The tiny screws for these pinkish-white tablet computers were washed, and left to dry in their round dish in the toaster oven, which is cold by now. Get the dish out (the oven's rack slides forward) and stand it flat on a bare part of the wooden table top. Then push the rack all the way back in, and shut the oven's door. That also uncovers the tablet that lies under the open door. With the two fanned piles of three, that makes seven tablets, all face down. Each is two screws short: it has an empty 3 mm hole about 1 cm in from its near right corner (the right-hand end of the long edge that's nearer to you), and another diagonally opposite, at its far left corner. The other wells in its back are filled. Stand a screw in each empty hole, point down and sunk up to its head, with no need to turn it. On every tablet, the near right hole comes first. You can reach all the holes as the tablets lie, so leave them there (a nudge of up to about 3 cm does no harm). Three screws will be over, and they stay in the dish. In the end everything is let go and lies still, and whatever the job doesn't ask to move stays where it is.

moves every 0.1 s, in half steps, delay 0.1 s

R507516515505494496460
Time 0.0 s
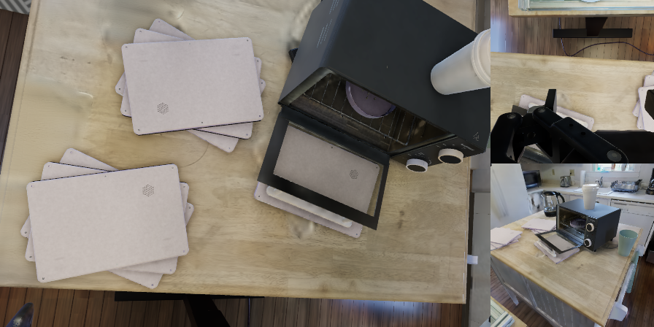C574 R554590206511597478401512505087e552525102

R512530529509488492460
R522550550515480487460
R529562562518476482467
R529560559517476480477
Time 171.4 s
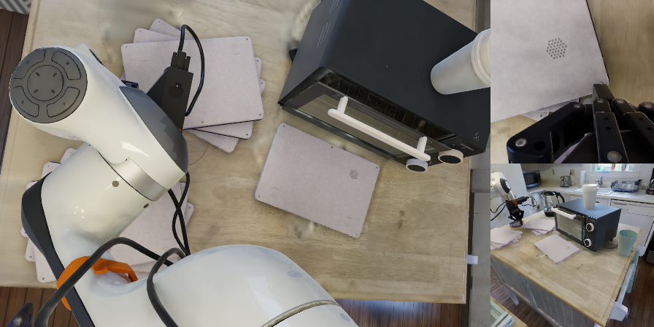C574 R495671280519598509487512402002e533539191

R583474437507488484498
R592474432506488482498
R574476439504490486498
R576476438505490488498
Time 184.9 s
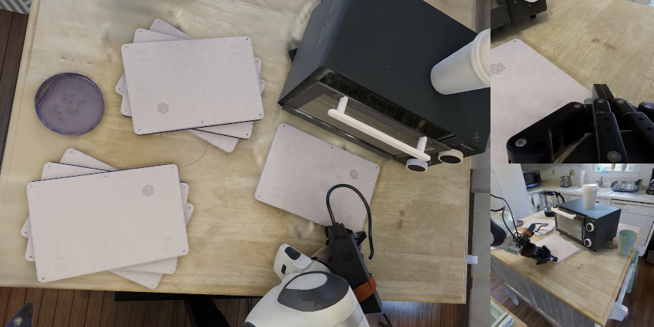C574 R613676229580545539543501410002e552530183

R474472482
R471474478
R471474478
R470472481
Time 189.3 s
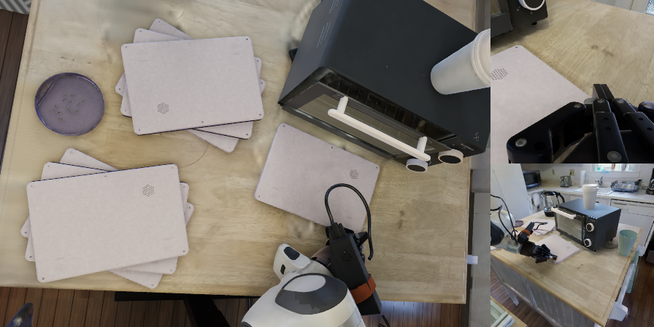C574 R612674228582542539543500410002e552530182

R500512503
R500510503
R500508503
R500508503
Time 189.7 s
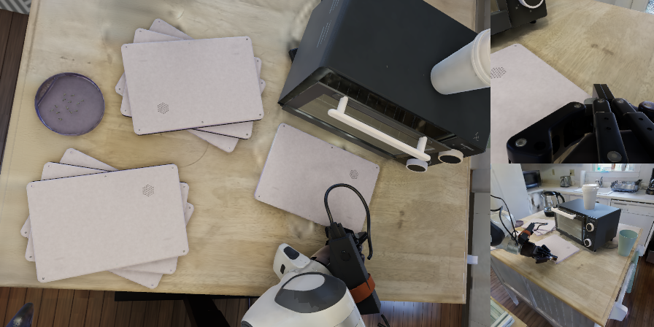C574 R612675228582542539543500410002e552530183

R500506503
R501504502
hold
R498502501
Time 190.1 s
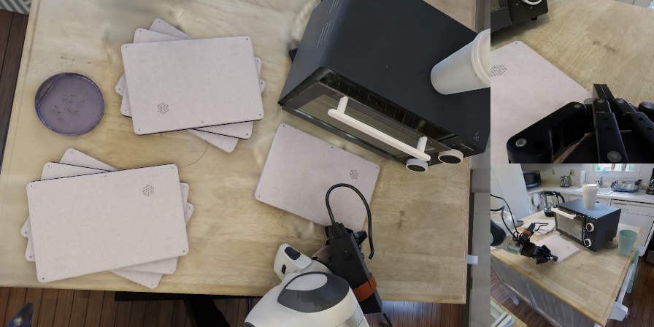C574 R612676229581544540544501410002e552530183

hold
hold
hold
R497502500
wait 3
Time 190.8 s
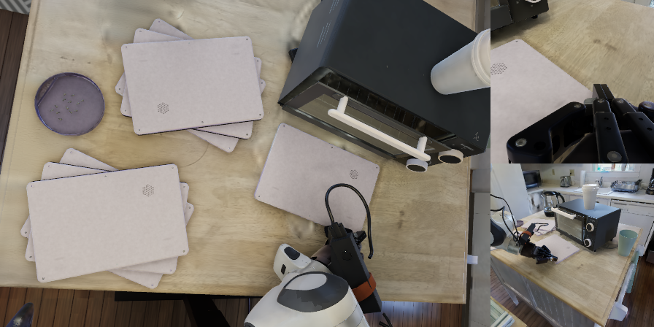C574 R612676229580544540544501410002e552530183

hold
hold
R501500502
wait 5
R502500499
hold
hold
R500500500e491504505
Re491504505
R500502500
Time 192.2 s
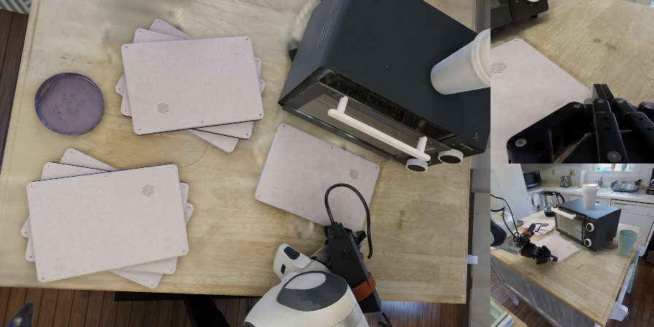C574 R612677229580544540544501410002e552531184

R499504498
R499504498
hold
hold
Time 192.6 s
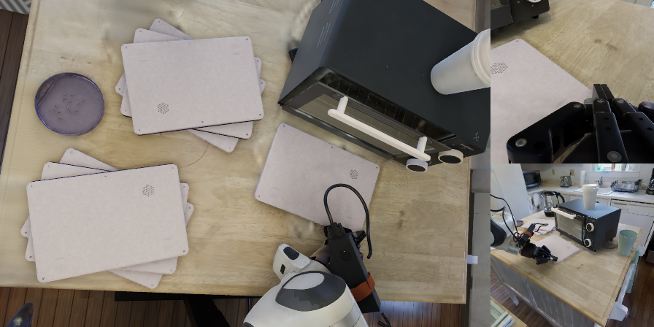C574 R612677229580544540544501410002e551531184

R500504500
R499504498
R499504498
R499504498
R499504498
R499504498
R499504498
R500504500
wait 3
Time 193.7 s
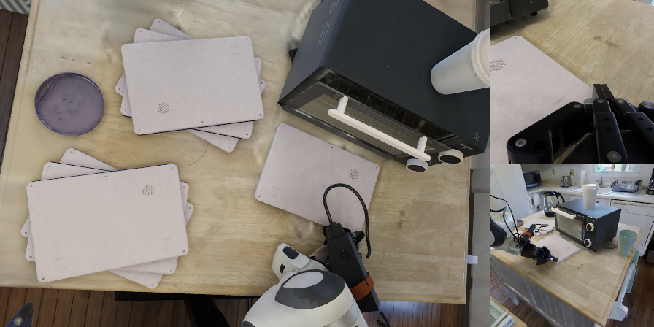C574 R612678229580544540544501410002e550532185

hold
R500498500
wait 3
R500498500502500499514
R500498500502500499512
R498496501502500499511
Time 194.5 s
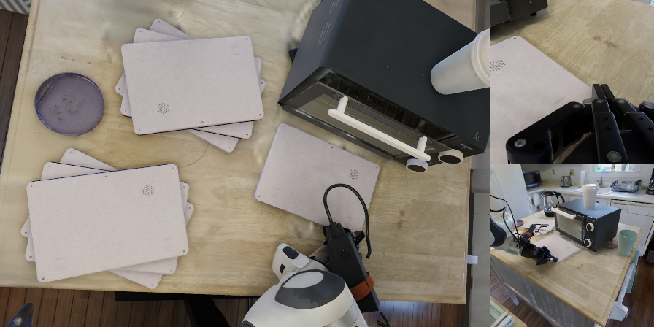C574 R612678228581544539544501410008e550532185

R500500500500500500500
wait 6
R499498498
R499494498
R499492498
R493480495497500508500
R485468492492500515500
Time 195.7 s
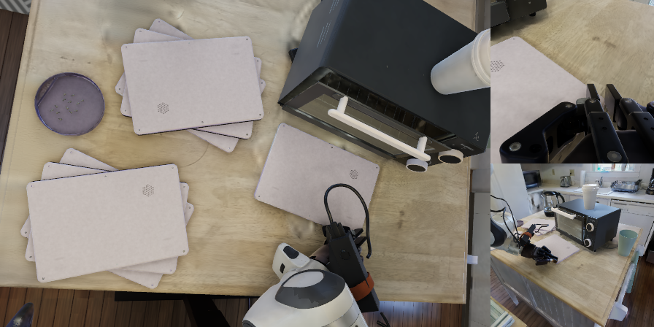C574 R612678229581544539543501410015e551531184

R471460485485500529500
R460452481480498538500
R457444474480498544500
R456438470479498547500
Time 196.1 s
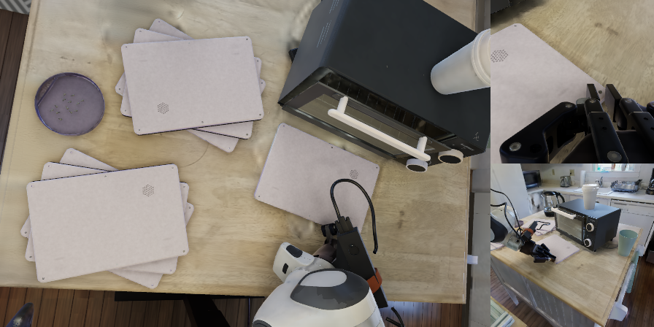C574 R609677228575555535542500409015e553527178

R468446472486498533500
R479458479492496518500
R487474482497496505500
R490486482
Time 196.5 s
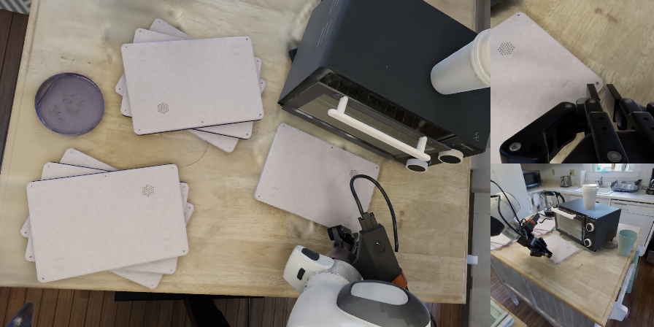C574 R605671227563571530542501409015e559520161

R494492484
R497492487
R498490491
R500490494
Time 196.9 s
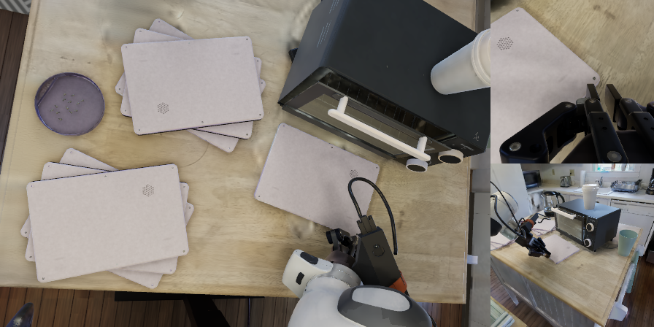C574 R604671225562572530543500410015e560520159

R502492496
R505494496
R504498499
hold
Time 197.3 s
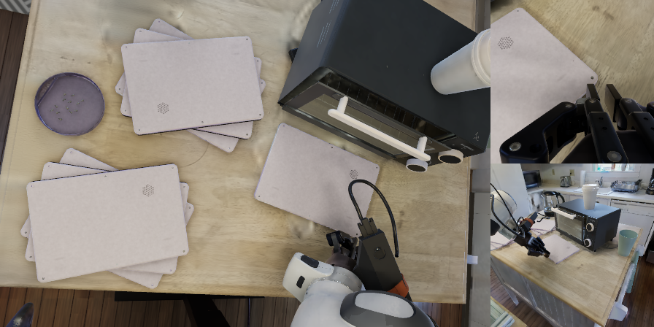C574 R603670224562572530543500410015e560519156

hold
hold
hold
hold
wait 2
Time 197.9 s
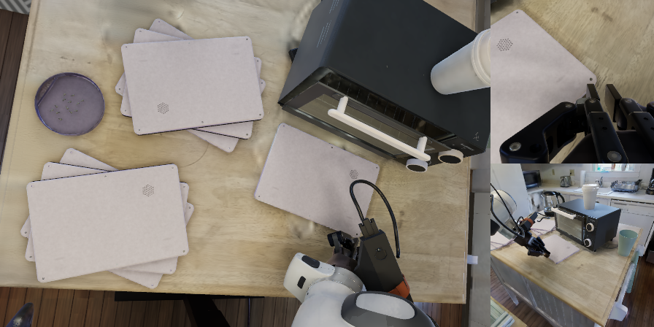C574 R604669224562572530543500410015e560519156

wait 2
Re500502506
Re500502506
Re500502506
R500502503e500500503
R500500506
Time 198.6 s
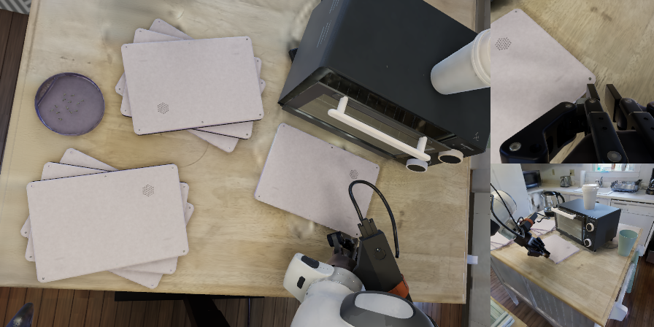C574 R604670224563572530543500410015e560519157

R500500506
R500500506
R500500506
hold
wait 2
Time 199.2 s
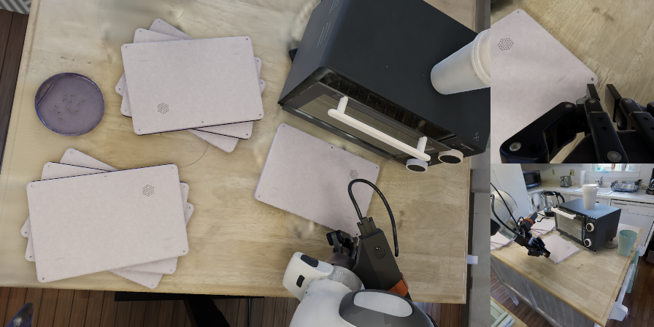C574 R604670225563572530543500410015e560519157

hold
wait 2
R481492508498500504493
R460484518498500507493
R435482532496498511495
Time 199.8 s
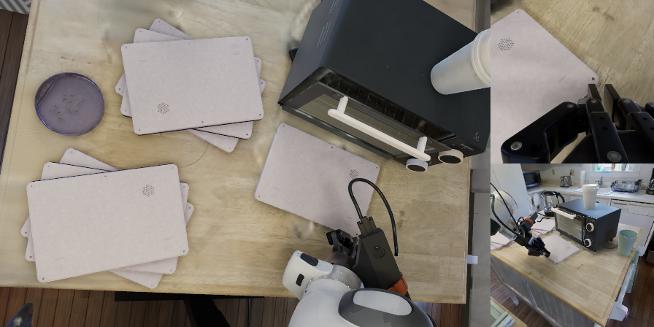C574 R603670225563572529542500409010e560519157

R416482543493496514500
R406486547493496516500
R404488548493494516500
R404490548493494516500
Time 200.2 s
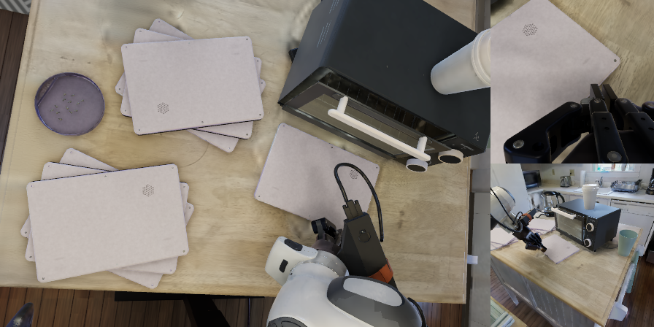C574 R592668231559576527541500409008e558519157

R406492547493494516500
R406494547493494516500
R407498548493494516500
R407500548490496516500
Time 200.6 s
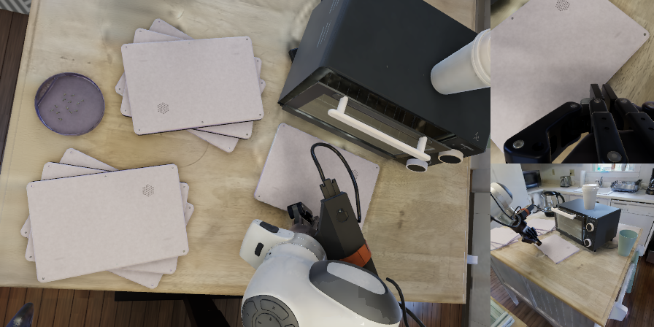C574 R580667237555580526541501409008e555519158

R408502550490496516500
R410504551490494516500
R410504551492494515500
R410504551492494515500
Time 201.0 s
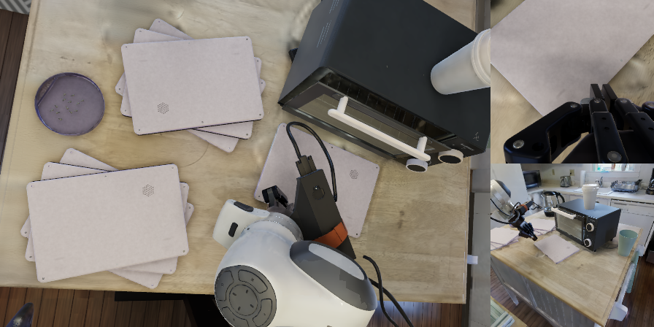C574 R565666244548585522540501408008e551520160

R408504552493494516500
R409504554493494516500
R409504554492494515500
R411504556492494515500
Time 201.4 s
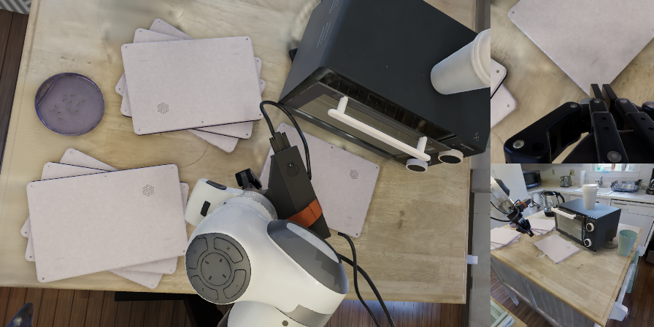C574 R552666250542589520540501408008e548521164

R411504556492494515500
R411502556493496514500
R413502556492496512500
R415500554492496512500
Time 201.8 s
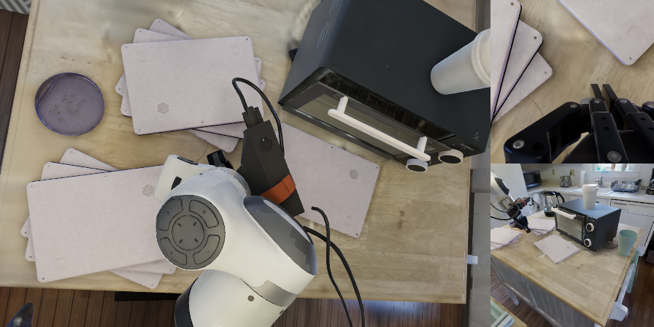C574 R538666257534592517540502408008e544523169

R415500554491496511500
R416500553491496511500
R416500553491496511500
R415500554491496511500
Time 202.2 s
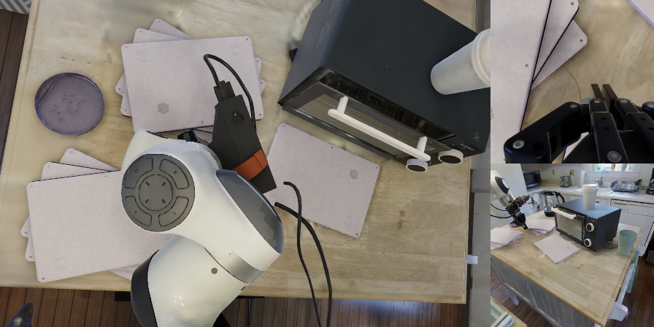C574 R524666264528595515540503408008e540526174

R415500554491496511500
R415500554489496512500
R416500556490496513500
R416500556490496513500
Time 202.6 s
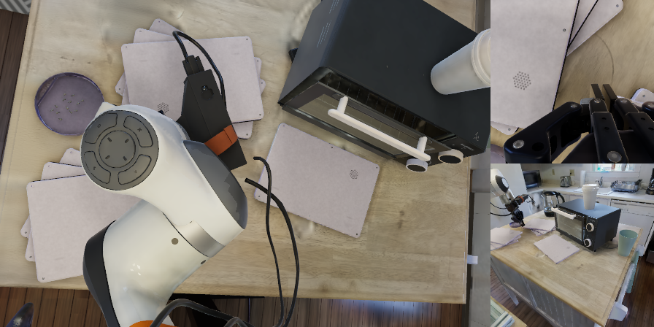C574 R512666270522597512540502408008e537529178

R418498557490496513500
R418498557490496513500
R416498559490496513500
R416498559490496513500
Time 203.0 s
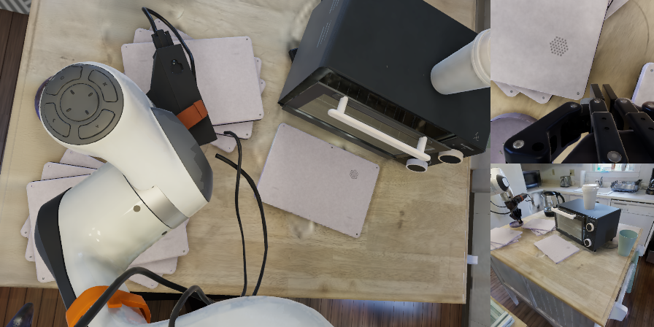C574 R499666276516598509540502408008e534534184

R415500560490496513500
R415500560490496513500
R420500558490498513500
R441500548492498512500
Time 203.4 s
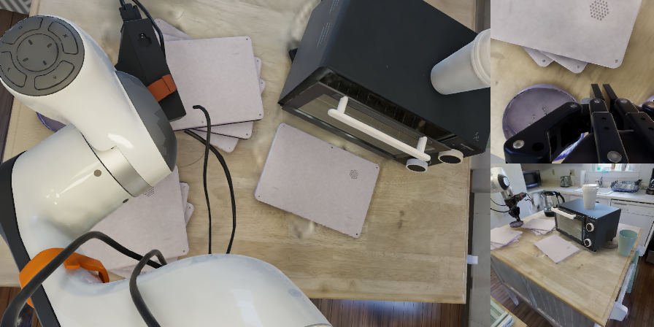C574 R484666284509599506540502408008e530540191

R451502544492496509500
R460502539492496509500
R462502535494496508500
R466502531494496508500
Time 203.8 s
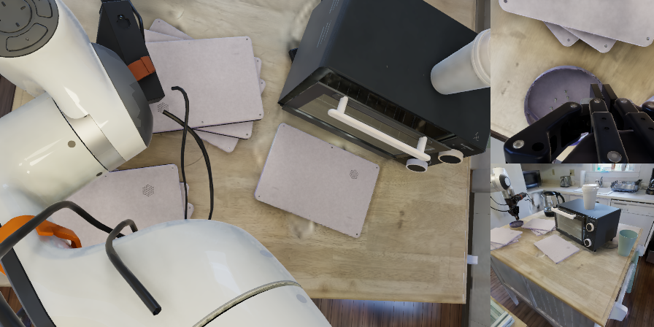C574 R476667288505600504539501408008e528545195

R471500528495496507500
R477500525495496507500
R480498523495496507500
R483496520495496507500
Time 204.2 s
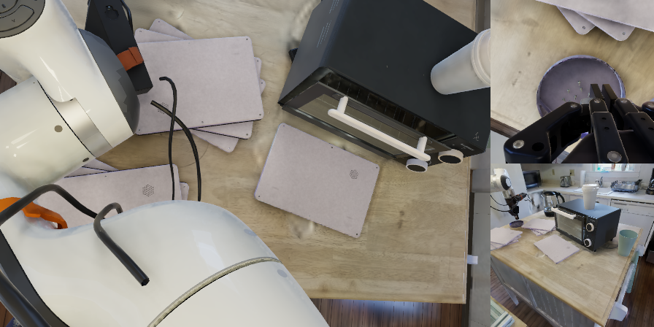C574 R472668291503600502539501408008e527549198

R483496520495496507500
R484496519497496505500
R490496516497496505500
R495494512497496505500
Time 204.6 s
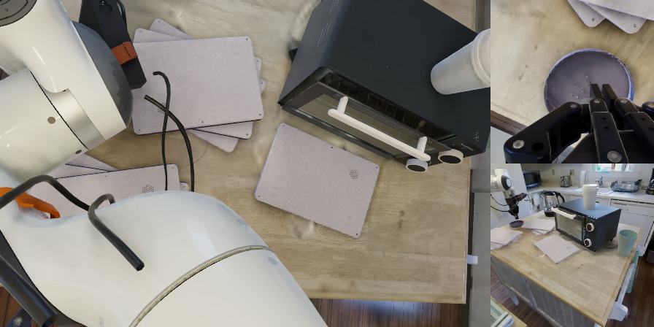C574 R469668292502600502539501408008e526551199

R499494511497496503500
R502492509
R502492509
R502492509
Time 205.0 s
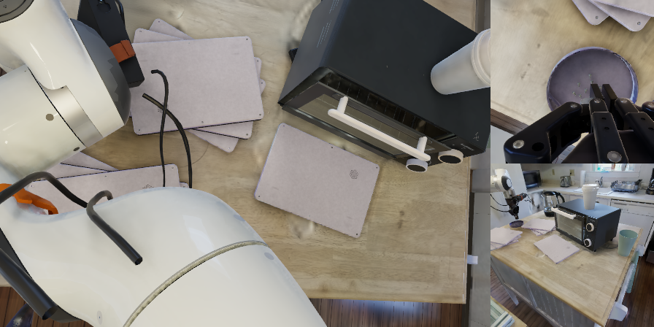C574 R469668293501600502539501408008e526552200

R501492507
R502496506
hold
hold
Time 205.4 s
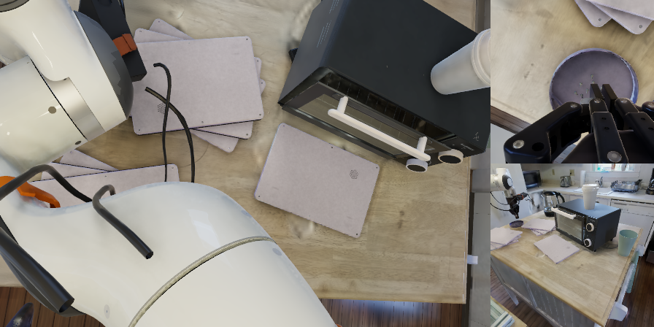C574 R469667294501600501541500409008e526553200

hold
hold
hold
hold
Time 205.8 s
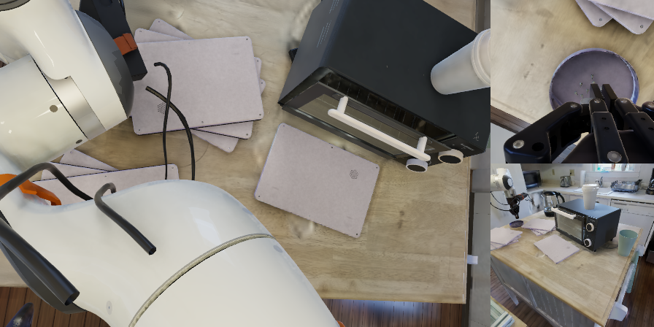C574 R469668294500600500541500409008e527553201

hold
R506520500
R510538502
R511552504
R511554507
R509546511
R506536513507498502500
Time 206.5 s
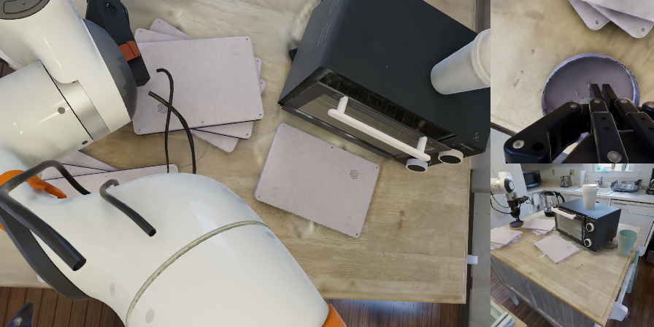C574 R470673293501600498541498409008e526555202

R503528513507498502500
R502522514507498502500
R502518511507498502500
R502516511507498502500
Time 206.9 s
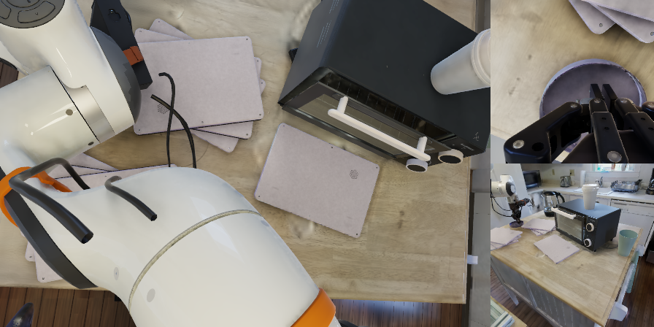C574 R471678293500600498540498409008e526557204

R502514511506498500500
R501512510506500500500
R501510510507500499500
R499508511507500499500
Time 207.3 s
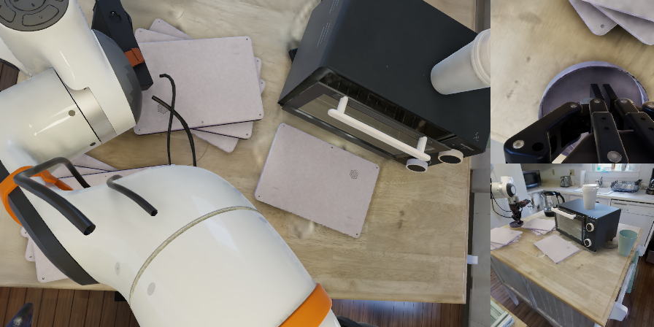C574 R471679293500600498541498409008e526558204

R500508513507500499500
R500508513507500499500
R500508513507500499500
R500508513507500499500
R500508513507500499500
R502506511507500499500
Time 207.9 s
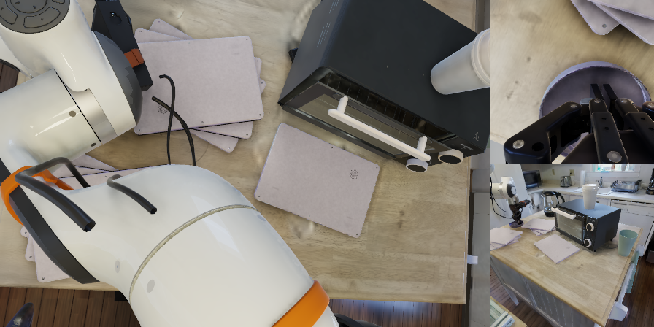C574 R470680293499600498541499409008e526558204

R504504507
R505504503
R504502499
R502502496
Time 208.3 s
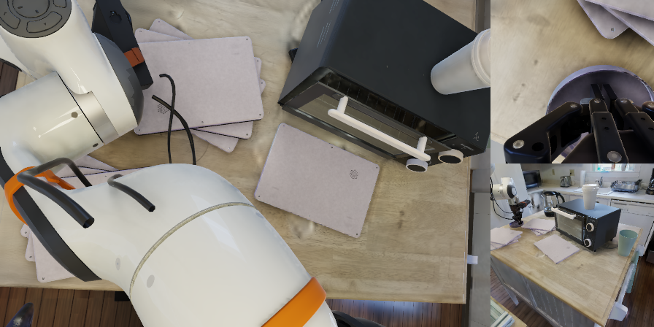C574 R471681295499600501541501409008e526559205

R500500494
R500500494
R503502495
R503502495
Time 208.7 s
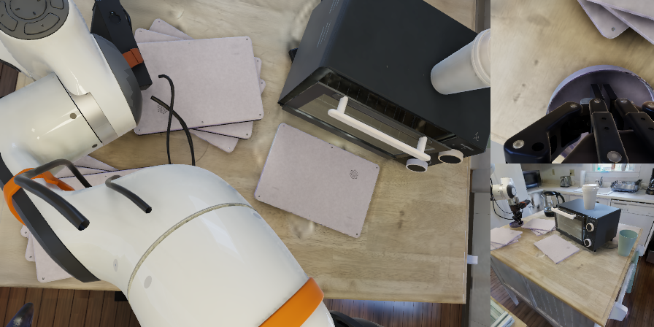C574 R470681295500600501541501409008e526559205

R503502495
R503502495
R503502495
R503502495
R503502495
R503502495
R503502495
R503502495
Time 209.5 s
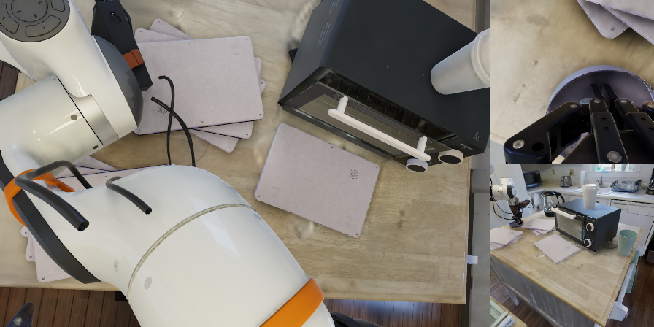C574 R470681295499600502540502409008e526559204

R503502495
R503502495
R502502496
hold
hold
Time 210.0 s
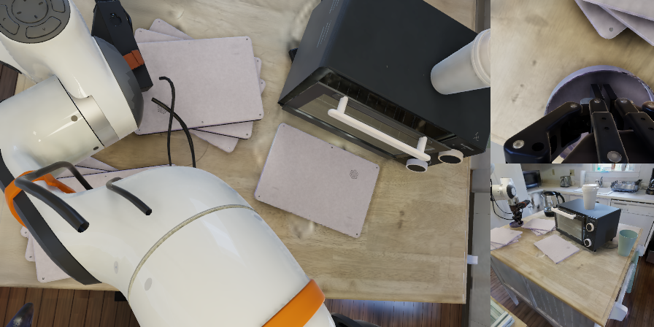C574 R471681295500600502541502409008e526559204

R502500499497498500492
R502502499497498500492
R502502499497500500495
hold
hold
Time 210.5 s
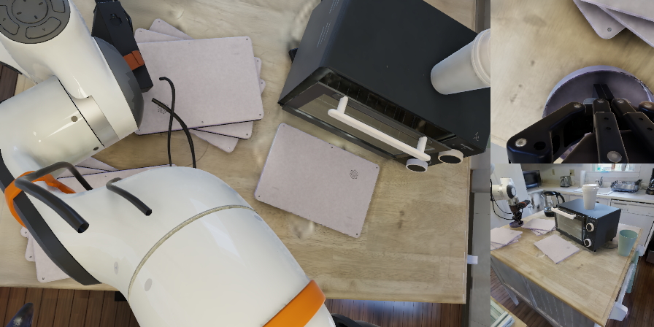C574 R471681294500600501541501409002e526558204

hold
hold
hold
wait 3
R495500504
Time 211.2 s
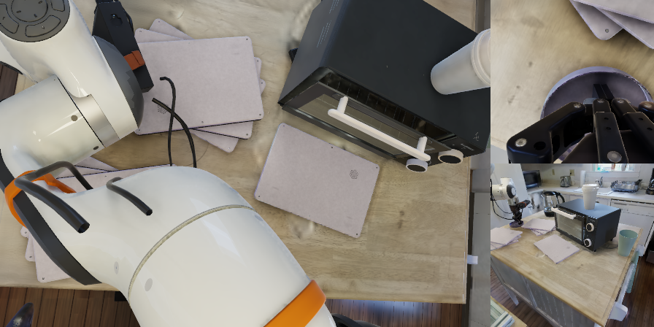C574 R471681294500600501540500409002e526559204

R495500504
R495500504
R495500504
R495500504
R495500504
R495500504
R495500504
R495500504
R495500504
R495500504
R495500504
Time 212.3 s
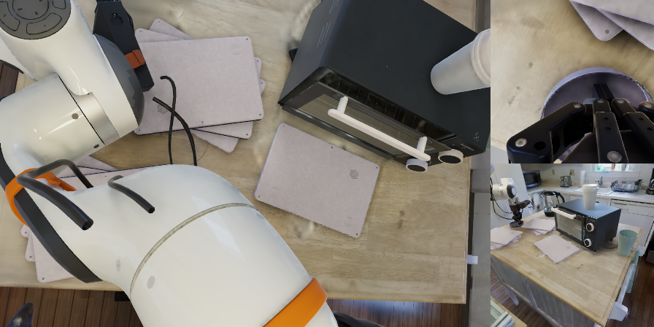C574 R471681294500600500541500409002e526559204

R496500501
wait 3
R497476500
R497452500
R507424478507494496498
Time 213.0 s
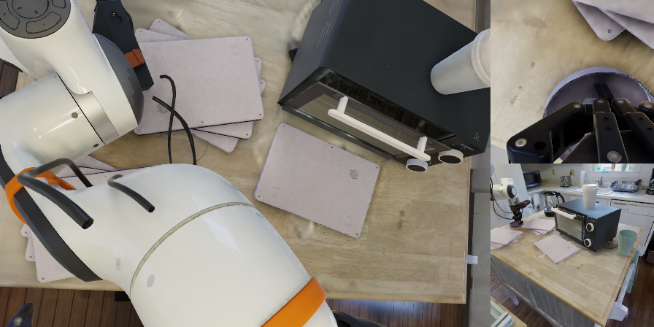C574 R471681294500600500541500409002e526559205

R520398456513490491498
R538406425521486485498
R553424402529484478498
R561448395529486478498
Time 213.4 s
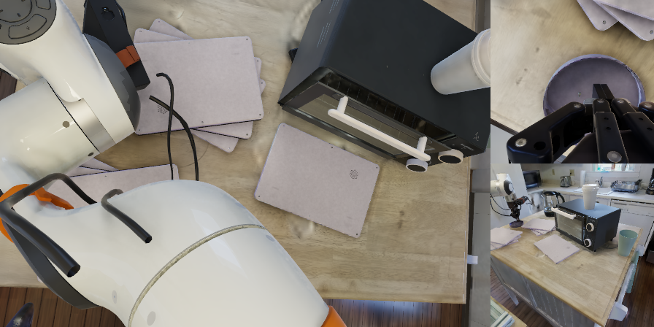C574 R470673292501600505545504411002e527552200

R567464387529488475498
R571470386530488477498
R569468396529488478498
R566466393529488478498
